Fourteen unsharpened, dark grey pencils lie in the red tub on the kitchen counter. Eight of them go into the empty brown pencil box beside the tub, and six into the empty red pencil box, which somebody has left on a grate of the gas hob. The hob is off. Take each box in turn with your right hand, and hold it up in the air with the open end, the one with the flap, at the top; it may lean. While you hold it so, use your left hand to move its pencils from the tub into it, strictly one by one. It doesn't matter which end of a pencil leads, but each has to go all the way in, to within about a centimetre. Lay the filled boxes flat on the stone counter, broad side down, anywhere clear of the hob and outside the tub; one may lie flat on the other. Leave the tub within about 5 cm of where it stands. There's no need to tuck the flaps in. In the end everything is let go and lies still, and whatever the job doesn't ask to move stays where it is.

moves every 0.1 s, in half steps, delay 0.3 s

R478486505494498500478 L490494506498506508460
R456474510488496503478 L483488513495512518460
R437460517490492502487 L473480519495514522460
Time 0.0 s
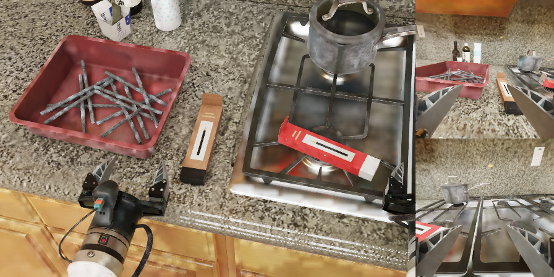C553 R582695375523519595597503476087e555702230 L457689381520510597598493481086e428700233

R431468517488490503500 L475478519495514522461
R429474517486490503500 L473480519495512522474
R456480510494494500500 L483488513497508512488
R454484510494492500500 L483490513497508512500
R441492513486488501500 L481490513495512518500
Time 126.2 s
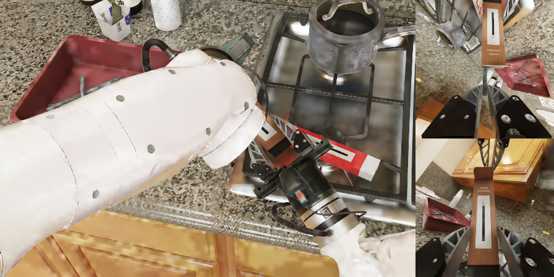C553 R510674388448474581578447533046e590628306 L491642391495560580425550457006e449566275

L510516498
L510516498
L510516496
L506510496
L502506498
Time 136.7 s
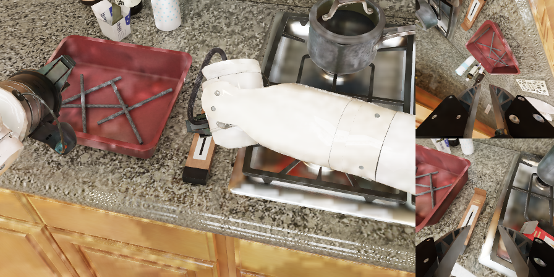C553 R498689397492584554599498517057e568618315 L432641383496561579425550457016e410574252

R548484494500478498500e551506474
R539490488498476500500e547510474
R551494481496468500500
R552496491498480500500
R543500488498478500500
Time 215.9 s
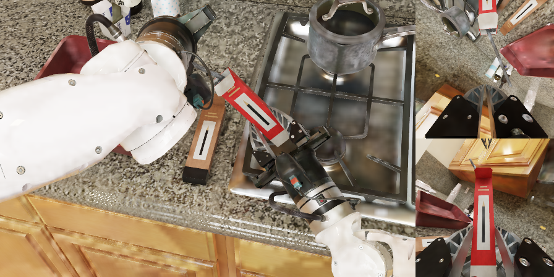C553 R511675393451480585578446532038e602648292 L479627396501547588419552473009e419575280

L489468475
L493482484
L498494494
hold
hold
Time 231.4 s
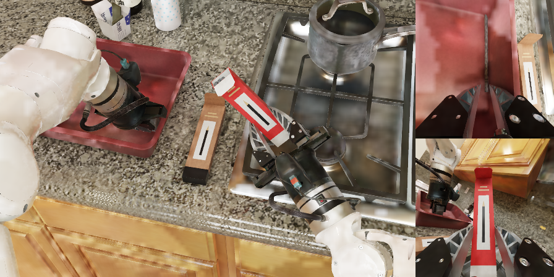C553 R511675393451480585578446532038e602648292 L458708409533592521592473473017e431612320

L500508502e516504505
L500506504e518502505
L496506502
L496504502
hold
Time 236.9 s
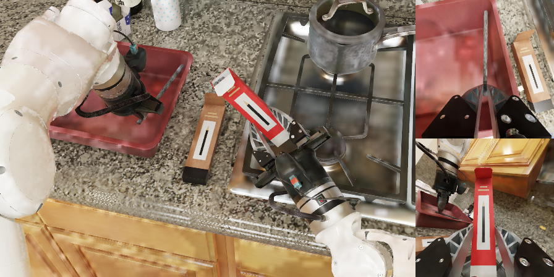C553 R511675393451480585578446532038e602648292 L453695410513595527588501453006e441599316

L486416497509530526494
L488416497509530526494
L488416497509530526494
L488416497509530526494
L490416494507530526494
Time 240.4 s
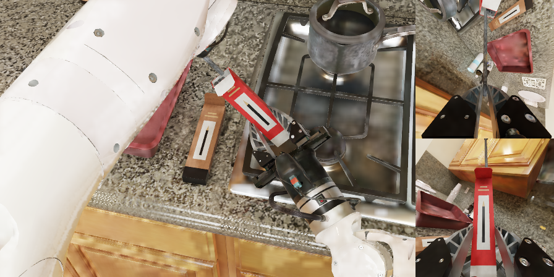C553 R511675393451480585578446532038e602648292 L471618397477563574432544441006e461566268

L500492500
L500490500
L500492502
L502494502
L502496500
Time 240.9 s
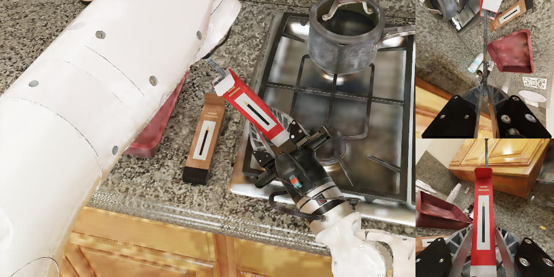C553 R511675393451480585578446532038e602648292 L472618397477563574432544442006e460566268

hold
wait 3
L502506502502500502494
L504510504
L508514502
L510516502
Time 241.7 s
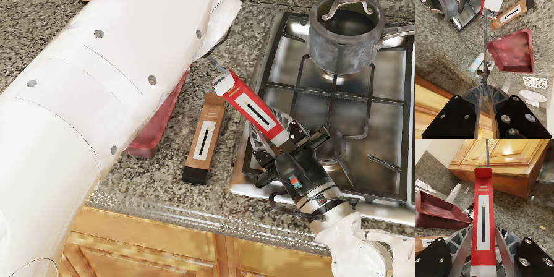C553 R511675393451480585578446532038e602648292 L472617397477562575432545442006e460566268

L510518502
L508514500
L508514500e492500506
L510514500e492500508
L508514498
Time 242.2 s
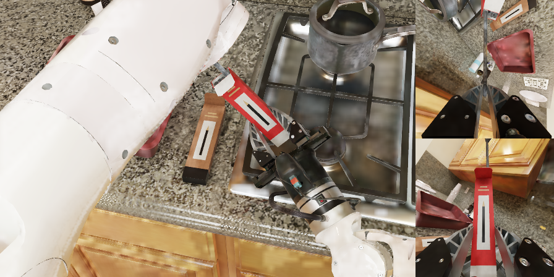C553 R511675393451480585578446532038e602648292 L473619398477561575432545442006e461566268

L504508500
L500504500
hold
hold
hold
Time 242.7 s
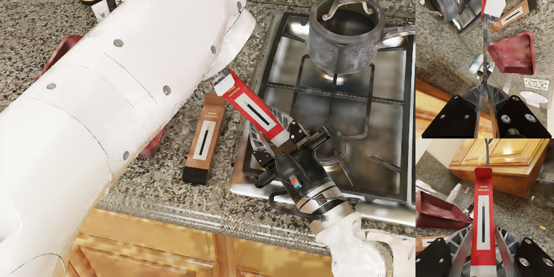C553 R511675393451480585578446532038e602648292 L475621398477562575432545443006e460566269

L516524497
L532546496
L544564494
L544564494
L542560494e503508528
L540556494e498508532
L536552494
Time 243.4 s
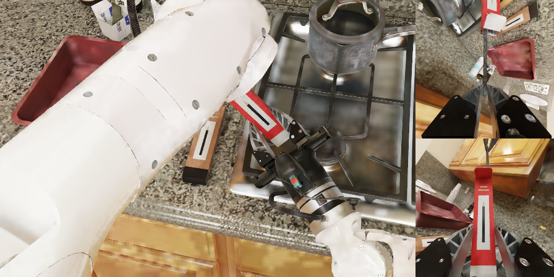C553 R511675393451480585578446532038e602648292 L479628397477561575432545442006e463567271

L532544496
L526536497
L518526497e495506520
L516520497e489506523
L514520497
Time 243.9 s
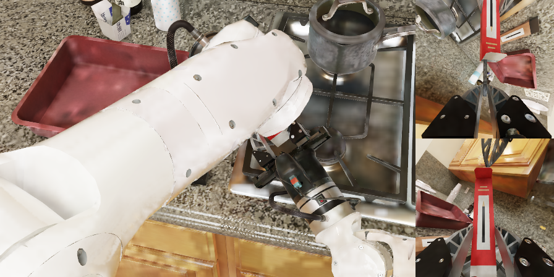C553 R511675393451480585578446532038e602648292 L489642396477561575432545442006e466569277

L514518497
L510514500
L512514499
L512514499e491506518
L512512499e489506519
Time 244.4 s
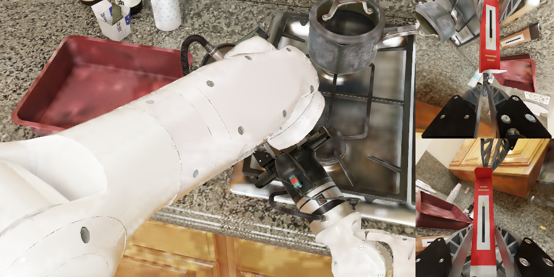C553 R511675393451480585578446532038e602648292 L492646395477562575432545442006e465571281

L508508500
L504502500
hold
hold
hold
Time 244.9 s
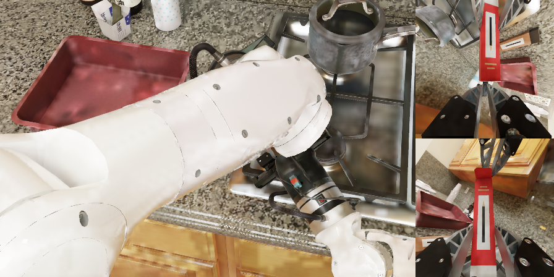C553 R511675393451480585578446532038e602648292 L494649395477562575431544442006e465572283

L500500502502500500514
L500500502502500500511
L502502500500500500508
hold
hold
hold
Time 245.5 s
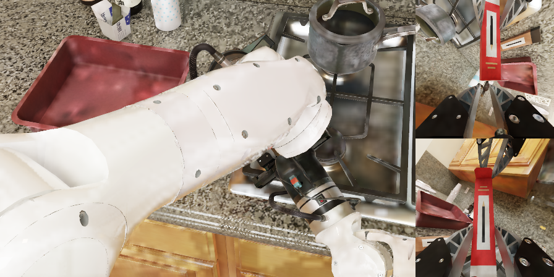C553 R511675393451480585578446532038e602648292 L494649395477561576432545443016e464571283

L480480493
L459462486
L439456489
L431466491
L428470492
L456480496e459492488
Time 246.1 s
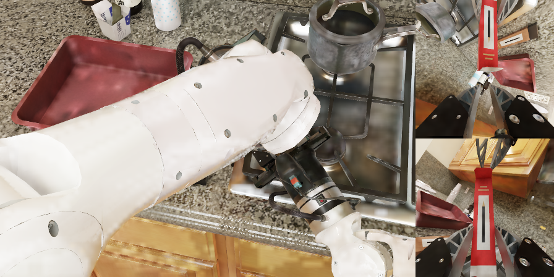C553 R511675393451480585578446532038e602648292 L491645394477561576432545443016e462570281

L454488500e458496494
L440492499
L424486500
L450490500
L448494503
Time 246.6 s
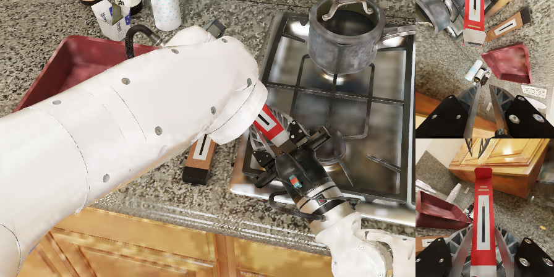C553 R511675393451480585578446532038e602648292 L477639393477561576431545443016e451567276

L436494503
L420490504
L450494502
L448496505e460506496
L438498507e452508494
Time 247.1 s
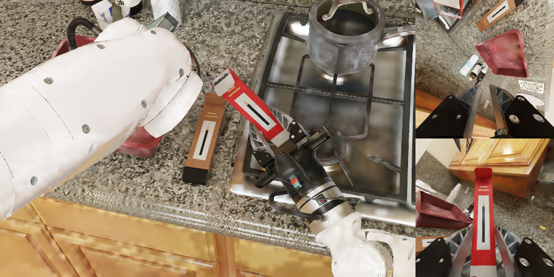C553 R511675393451480585578446532038e602648292 L460636394477561576431545443016e440566272

L422500506
L450500502
L450500504
L446500507
L440500505
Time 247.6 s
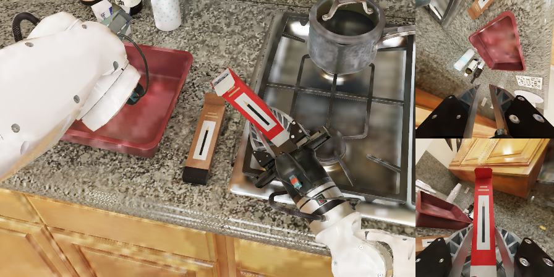C553 R511675393451480585578446532038e602648292 L447635395477561576431545443016e431567270

L454498504
L466496506
L472498505
L476498505
L478498503
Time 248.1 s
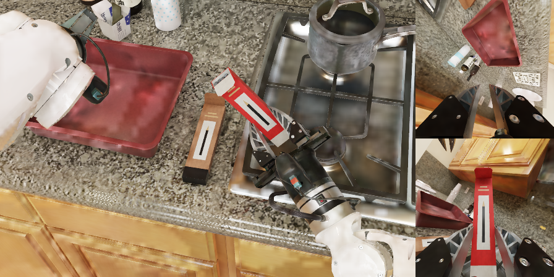C553 R511675393451480585578446532038e602648292 L434635396477561575431545442016e425568268

L480496503e482506499
L482498503e482508499
L484500503
L484500503
L486500501
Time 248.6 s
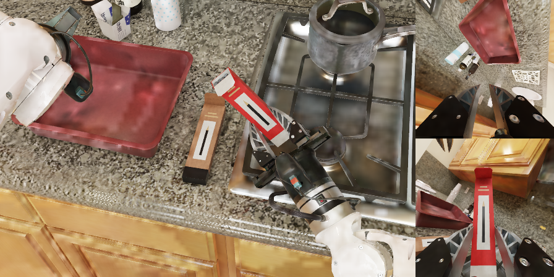C553 R511675393451480585578446532038e602648292 L429635397477561576431545443016e423569268

L492498500
L496498500
hold
hold
R494504500492506502490
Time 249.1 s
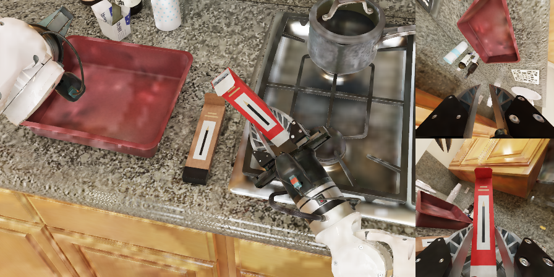C553 R511675393451480585578446532038e602648292 L426635398477561575432545442016e421570268

R488508501484512505490
R474506497476514509490
R472510499470516509490
R470508499471518511490
R472508501471518511490
R472512499470518509490
R474510501470520509490
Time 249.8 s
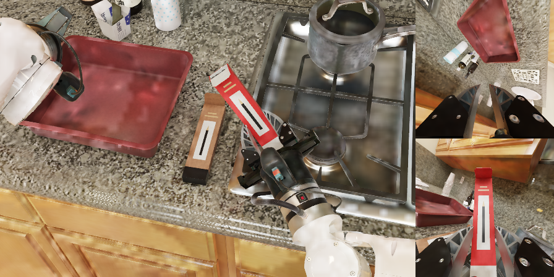C553 R508678394462493592584455531038e600648294 L426635398477561576432545442016e421570268

R472510501470518509490e457522530
R472512501470518509490e455524528
R476514503468520510490
R478512505470520509490
R480512507470522509490
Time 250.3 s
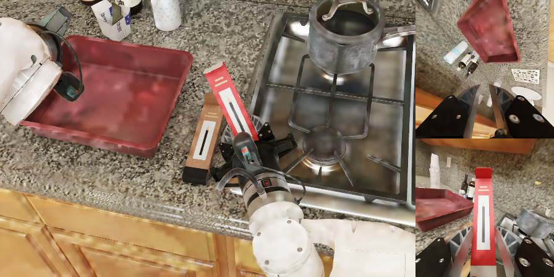C553 R502682395480520596593472525038e590651303 L426635398477561576432545443016e421570268

R480516507470522509490
R480514507470520509490
R484514507470522509490
R482512509470522509490
R482516509468522510490
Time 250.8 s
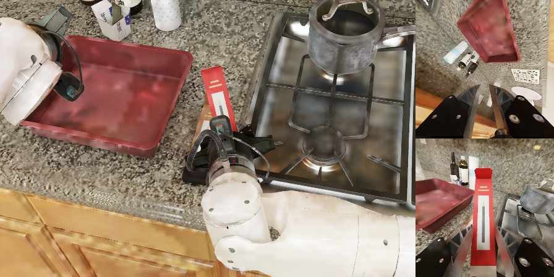C553 R496687395495545589598486513037e575654312 L426635398477561576432545443016e421570268

R486516509468522510490
R486516509470522509490e449446525
R486516509470522507490e449436521
R489516511470522507490
R489520511472520507490
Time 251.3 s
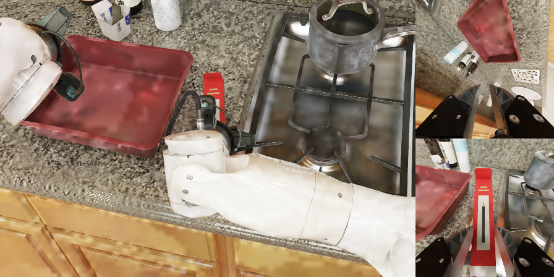C553 R490692395505569572600496497037e559651317 L426635398477561576432545443016e421570268

R488524509474520507490e444468505
R488526507484514505490e458468504
R492522510494508500490
R494522506
R492514502498502500490
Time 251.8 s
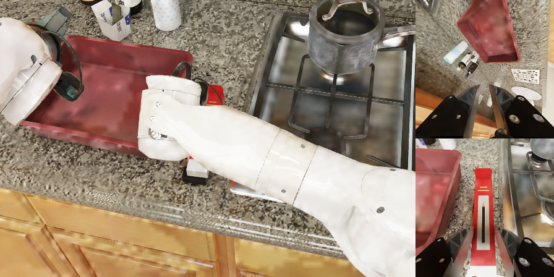C553 R485697396509585552598500482037e546641320 L426635398477561576432545443016e421570268

R498514502e496476500
R496514502e498470502
R502510506
R498512502
R496510500
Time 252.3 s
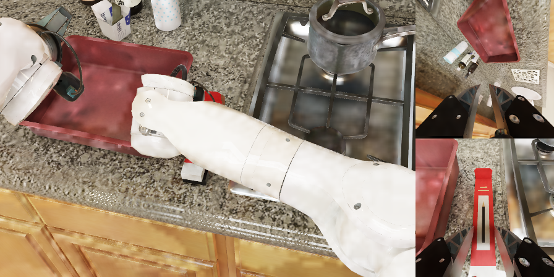C553 R483702397510587549598500479037e542638321 L426635398477561576432545443016e421570268

R498510500e498482500
R500506502e500480500
R502500504
hold
hold
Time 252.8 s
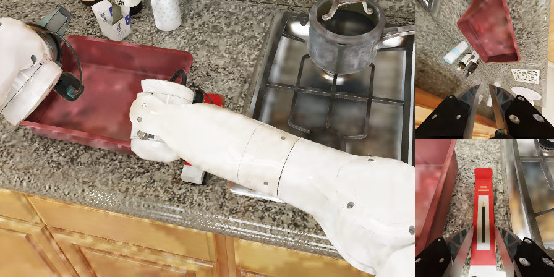C553 R483704397511586549598500479038e541635321 L426635398477561576432545443016e421570268

hold
R500500500500500500516
R500500500500500500516
R500500500500500500512
hold
hold
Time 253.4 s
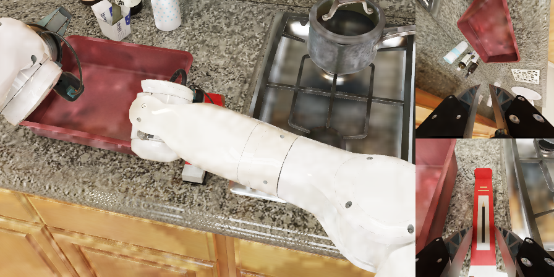C553 R483704397511586549598500479045e541634321 L426635398477561576432545443016e421570268

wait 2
R500480496
R498462492
R495430486
R497412480e510440496
R495412482e508436494
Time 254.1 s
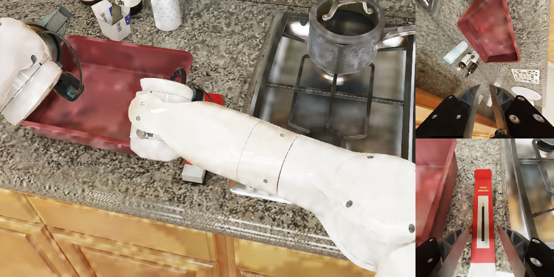C553 R483704397511586549598499478052e541634321 L426635398477561576432545443016e421570268

R499426486
R502464490
R500488498
hold
hold
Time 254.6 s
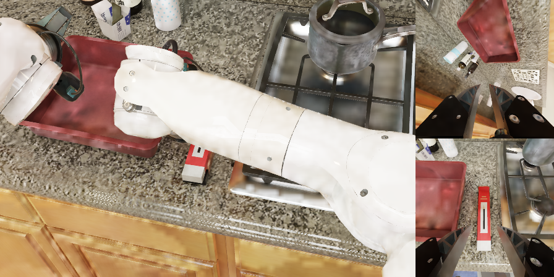C553 R482684393511586549598500479052e542622320 L426635398477561576432545443016e421570268

hold
hold
hold
hold
hold
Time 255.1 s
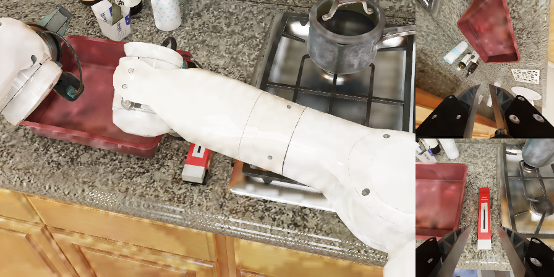C553 R482683393511586550598500479052e542621320 L426635398477561576432545443016e421570268

hold
hold
hold
hold
hold
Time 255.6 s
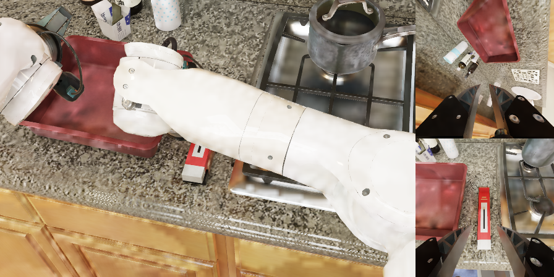C553 R482683393511586549598500479052e542621320 L426635398477561576432545443016e421570268

done
